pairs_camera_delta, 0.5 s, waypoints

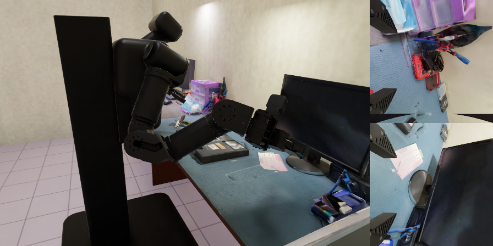R 361 100 845, 59 35 72, 70 23 -68, 108. L 13 -147 1644, 81 55 19, 2 30 -95, 108. Camera 500, 0 -95 -32

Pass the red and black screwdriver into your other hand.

L: position x=-10 y=+4 z=-12 rotation rx=+4.5 ry=+6.6 rz=+8.7
